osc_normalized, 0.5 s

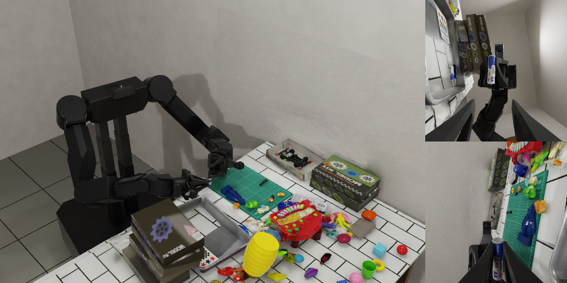R 685 94 140, 25 95 -19, 21 -24 -95, 12. L 619 155 125, 53 -83 18, -19 10 98, 44. Base. Camera 1782 -625 1225, -68 46 -56, 56 83 0

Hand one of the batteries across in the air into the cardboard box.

[0.009, 0.002, 0.059, 0.029, -0.016, 0.000, 0.88, 0.090, -0.209, 0.016, -0.199, -0.014, -0.016, 0.13, 0.000, 0.000, -0.003]
